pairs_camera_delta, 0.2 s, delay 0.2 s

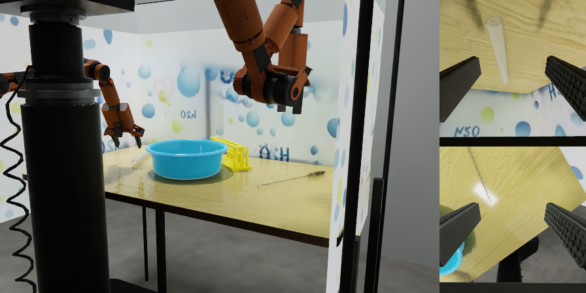R 176 -87 926, -3 99 16, 30 16 -94, 73. L -326 -2 1306, 6 66 75, -99 -4 11, 73. Camera 308, 0 -98 -19

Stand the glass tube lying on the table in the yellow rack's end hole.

R: position x=+3 y=+0 z=-2 rotation rx=+0.0 ry=+0.1 rz=+0.0 | L: position x=+1 y=+1 z=+0 rotation rx=+0.1 ry=+0.2 rz=+0.0 grip=-2
